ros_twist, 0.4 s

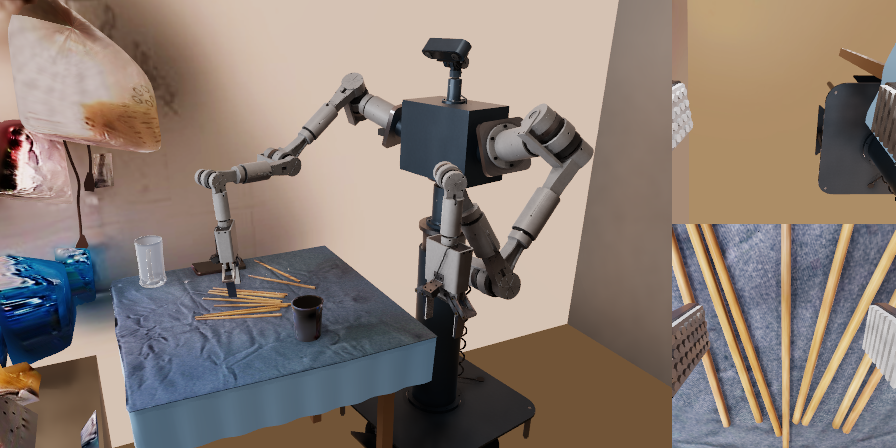R 586 -198 58, -7 4 -100, -53 -85 0, 75. L 377 425 166, 0 -1 -100, 0 -100 1, 81. Camera 1167 1184 794, -53 -78 -34, -83 56 0

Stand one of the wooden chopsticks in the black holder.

right_twist: {linear: {x: 0.004, y: 0.002, z: -0.040}, angular: {x: 0.00, y: -0.01, z: 0.01}}
right_gripper: {position: 0.019}
left_twist: {linear: {x: 0.000, y: 0.000, z: 0.000}, angular: {x: 0.00, y: 0.00, z: 0.00}}
left_gripper: {position: 0.081}
